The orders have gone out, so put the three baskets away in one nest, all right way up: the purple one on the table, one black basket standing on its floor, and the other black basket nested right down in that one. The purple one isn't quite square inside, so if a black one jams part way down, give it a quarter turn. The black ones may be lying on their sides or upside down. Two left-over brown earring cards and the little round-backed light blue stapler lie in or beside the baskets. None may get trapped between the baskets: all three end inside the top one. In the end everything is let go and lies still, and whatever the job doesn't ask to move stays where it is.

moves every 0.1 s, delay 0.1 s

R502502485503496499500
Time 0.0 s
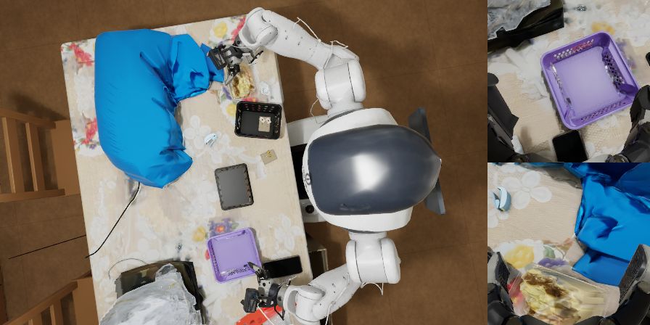C588 R468795347433561457448502585121e582774347 L495782152418557510513502599120e615773177

R505504470507491497500
R506504465507490497500e504490514
R505503466508490497500e503487518
R507505464509489496500
R507504465508490497500
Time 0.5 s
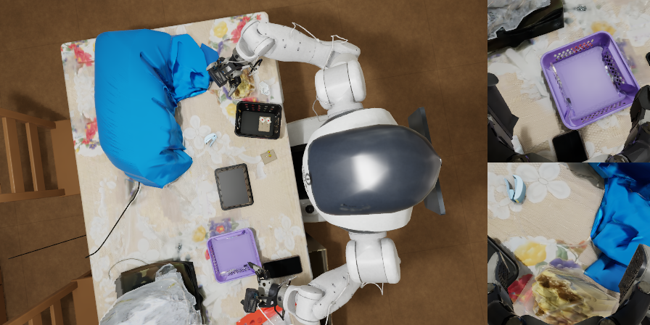C588 R470796333442569456437496577121e582771352 L495782152418557510513502599120e615773177

R506504465507490498500
R505504463507489497500e488489519
R505503465507490497500e485486522
R506503466508489497500
R506504464508489497500
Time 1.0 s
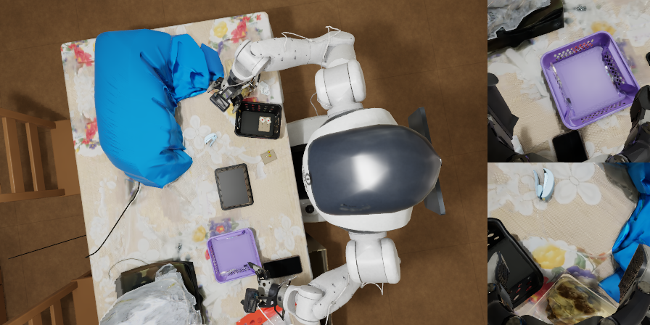C588 R473799316454578457424491565121e576767358 L495782152418557510513502599120e615773177

R505502466508490498500
R505502465508490498500e469487516
R505502463508489497500e462483518
R505503466508489497500
R505503467507489498500
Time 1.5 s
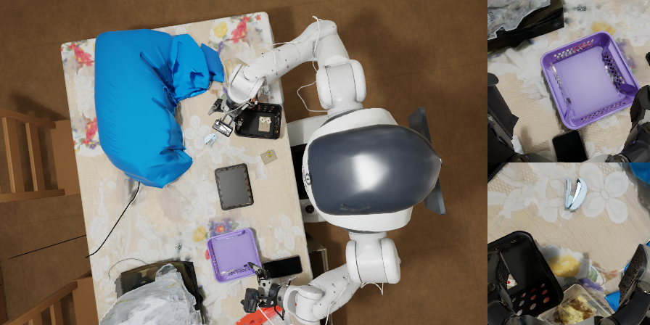C588 R476801299466586462414487549121e562763364 L495782152418557510513502599120e615773177

R504503464507489498500e459497495
R504502465507490497500e458496493
R503502468508490498500
R503502464508490498500
R504501463506490498500e457495482
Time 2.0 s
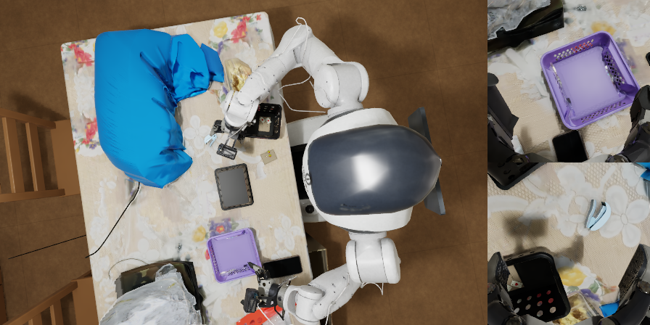C588 R479804280478593470405487529121e540763358 L495782152418557510513502599120e615773177

R503501464507490498500e449479489
R503502467509489498500
R502502469508490498500
R502502467507490498500
R503503466508489498500e454472469
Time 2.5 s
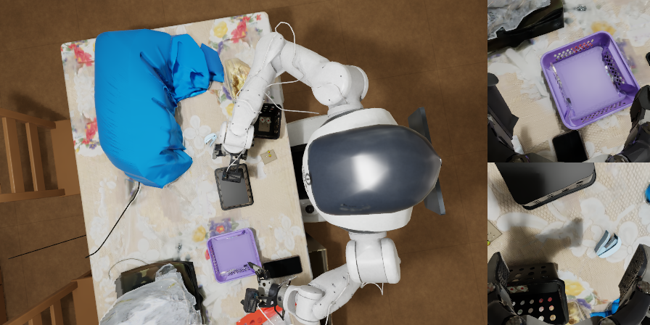C588 R481805265487597478401490513121e520757349 L495782152418557510513502599120e615773177

R503502467508490498500e458472466
R501501468508490499500
R502502467508490498500
R503502469507491498500e474477458
R500501481505495499500e482478474
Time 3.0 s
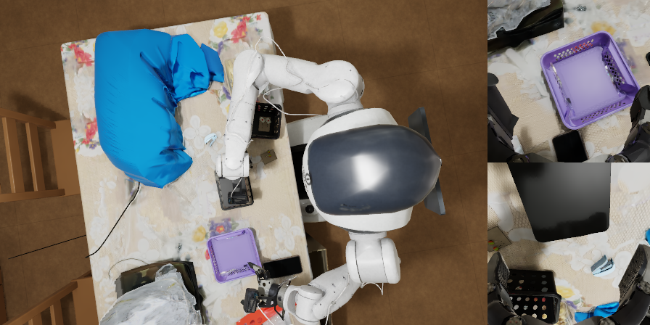C588 R484807246496599490400496492121e502746330 L495782152418557510513502599120e615773177

R499500485504496500500
R500501485504495499500
R503501484504495499500
R501502487503497499500e491482481
R501501490502497499500e491478484
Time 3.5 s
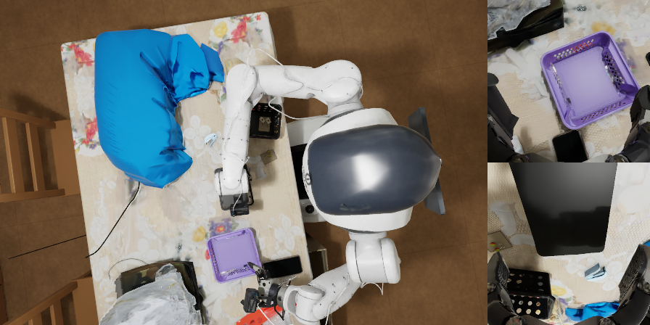C588 R485808240499600496401498486121e497741319 L495782152418557510513502599120e615773177

R497500494502498501500
R499500494502498501500
R501501493502498500500e495484488
R501500494502498499500e494479488
R498499495
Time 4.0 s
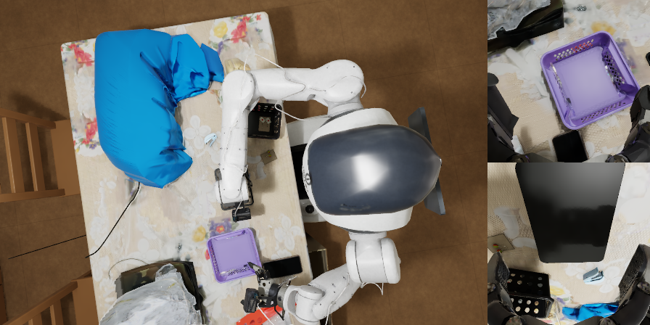C588 R486808236500600499402500482121e495733313 L495782152418557510513502599120e615773177

R498500496501498500500
R500501497e498489494
Re498489496
R498499500
hold
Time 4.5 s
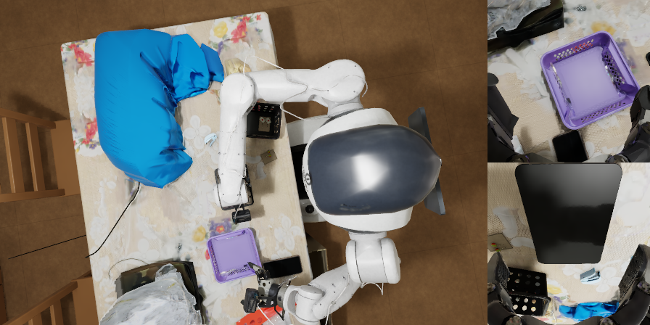C588 R485808235500600500402500480121e493729310 L495782152418557510513502599120e615773177

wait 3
R501511499500501501500
R503522498
R505528500
R504527500500501499500e500500492
R502524501e500497492
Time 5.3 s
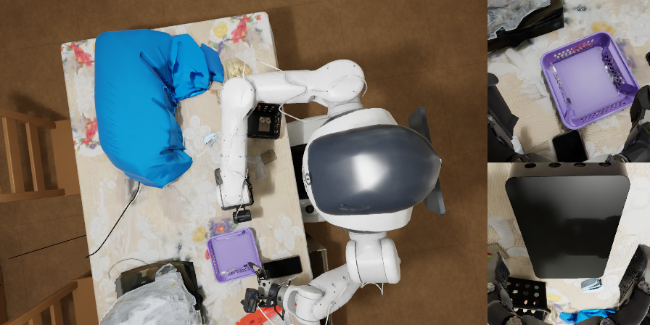C588 R486816234499600499402499481121e494731308 L495782152418557510513502599120e615773177

R498520503
R499516502
R501512501
R501506500
R501503501e499497497
